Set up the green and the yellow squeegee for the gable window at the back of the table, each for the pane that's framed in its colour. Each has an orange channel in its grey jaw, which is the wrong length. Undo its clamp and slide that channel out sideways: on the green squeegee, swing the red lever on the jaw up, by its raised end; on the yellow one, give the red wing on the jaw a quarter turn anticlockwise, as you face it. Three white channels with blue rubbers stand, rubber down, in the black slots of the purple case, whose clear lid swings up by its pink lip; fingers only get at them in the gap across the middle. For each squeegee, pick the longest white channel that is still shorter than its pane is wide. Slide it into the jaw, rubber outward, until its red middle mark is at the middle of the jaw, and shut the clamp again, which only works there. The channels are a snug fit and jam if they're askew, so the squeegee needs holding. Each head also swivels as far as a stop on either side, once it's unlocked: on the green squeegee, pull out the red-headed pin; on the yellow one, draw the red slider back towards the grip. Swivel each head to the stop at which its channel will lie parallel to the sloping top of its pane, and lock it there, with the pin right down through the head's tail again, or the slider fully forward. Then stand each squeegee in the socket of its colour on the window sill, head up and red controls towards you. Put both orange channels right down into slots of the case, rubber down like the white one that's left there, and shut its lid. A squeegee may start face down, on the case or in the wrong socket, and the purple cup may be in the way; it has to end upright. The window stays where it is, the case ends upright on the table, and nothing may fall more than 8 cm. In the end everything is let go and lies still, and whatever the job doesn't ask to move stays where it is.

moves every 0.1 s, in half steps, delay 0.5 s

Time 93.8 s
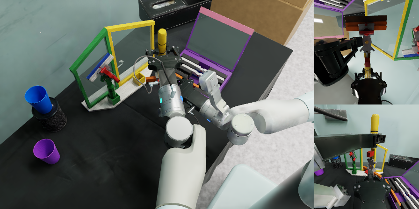C559 R511668375425506565565496576005e637668358 L506638385487491599401500487022e508624243

R507486523493472481500
R505486523493472479500
R503486523495470479500
R502484525495472481500
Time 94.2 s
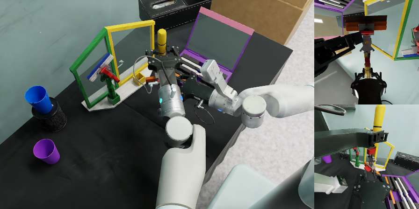C559 R513670375415524547547493588026e644666367 L506638385487491599401500486022e508624243

R502486525495472479500
R503484523495472479500
R502486529495472479500
R502488529493472479500
